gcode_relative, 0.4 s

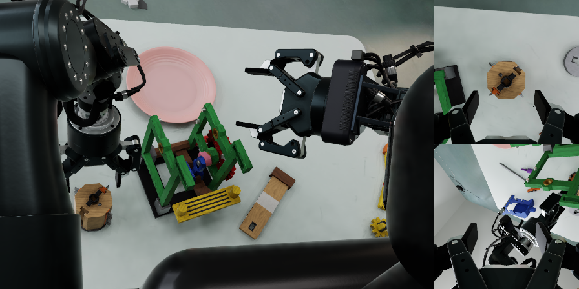R 339 -41 325, 50 59 -63, -84 18 -51, 72. L 308 159 98, -25 -2 -97, -6 100 0, 78. Camera 3 203 857, 42 -30 -85, -15 -95 27

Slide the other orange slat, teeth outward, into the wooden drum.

T1 G91 G1 X0.0 Y0.0 Z0.0 A0.0 B0.0 C0.0 S72.4
T2 G91 G1 X7.3 Y14.9 Z10.8 A1.6 B-6.0 C4.7 S25.1
